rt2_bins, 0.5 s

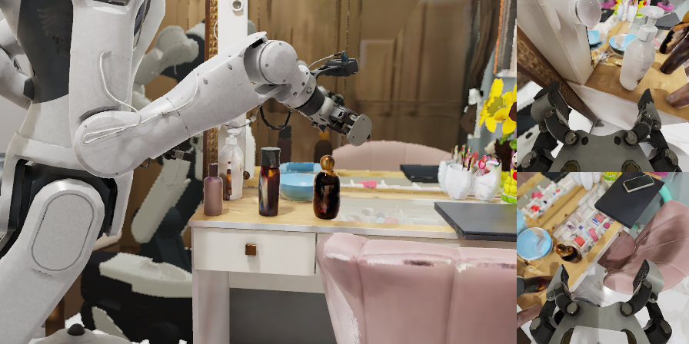R 460 -242 222, 81 12 -57, 15 -99 -1, 121. L 260 243 116, 96 -13 -23, -14 -99 -1, 121. Camera -98 -1087 345, 38 90 -20, 92 -39 1

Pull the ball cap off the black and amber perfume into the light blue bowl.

0 128 135 117 133 117 145 44 146 110 157 133 136 102 110
